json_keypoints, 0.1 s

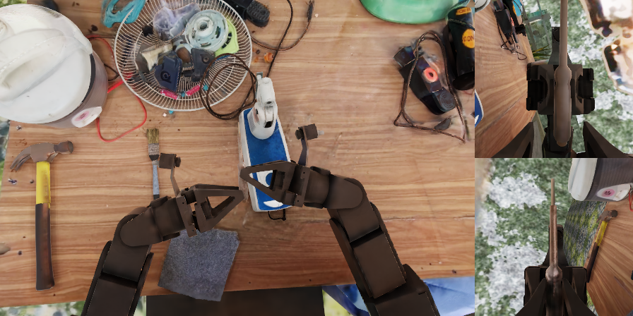R 381 2 211, 22 97 7, 27 1 -96, 13. L 348 23 199, 28 -96 5, -26 -2 97, 42. Camera 298 54 716, 22 -7 -97, -5 -100 6
{"right": {"points": [355.1, -114.3, 202.1, 376.9, 2.2, 227.0, 385.8, 2.7, 195.0]}, "left": {"points": [314.7, 138.2, 192.1, 340.2, 22.5, 228.5, 356.1, 23.8, 168.8]}}

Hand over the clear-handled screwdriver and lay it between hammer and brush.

{"right": {"points": [356.5, -113.4, 202.6, 380.6, 3.2, 220.4, 386.0, 3.3, 201.2]}, "left": {"points": [320.5, 129.5, 192.6, 345.6, 13.8, 229.4, 361.7, 14.9, 169.1]}}
